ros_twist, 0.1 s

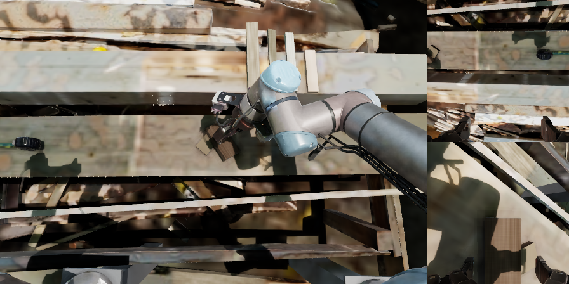R 470 16 751, -17 33 -93, -54 76 37, 79. L 371 446 1173, 48 -1 -88, -2 100 -2, 88. Camera 261 47 1548, 23 2 -97, 2 -100 -1

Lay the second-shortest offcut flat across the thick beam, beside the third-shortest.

right_twist: {linear: {x: -0.009, y: 0.011, z: -0.041}, angular: {x: 0.00, y: 0.00, z: 0.00}}
right_gripper: {position: 0.079}
left_twist: {linear: {x: 0.000, y: 0.000, z: 0.000}, angular: {x: 0.00, y: 0.00, z: 0.00}}
left_gripper: {position: 0.088}
